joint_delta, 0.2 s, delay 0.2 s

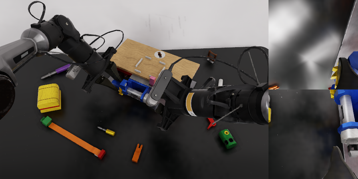R joints 33 100 -49 -57 -13 30, 356 -28 87, 52 53 -67, 83 -49 25, 34. L joints -14 131 -105 -36 69 -52, 436 86 68, -5 -55 -83, 82 -49 28, 21. Camera 14 19 567, 62 2 -78, -1 -100 -3

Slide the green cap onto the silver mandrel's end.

R516369594582621488500 L495503496491509501479
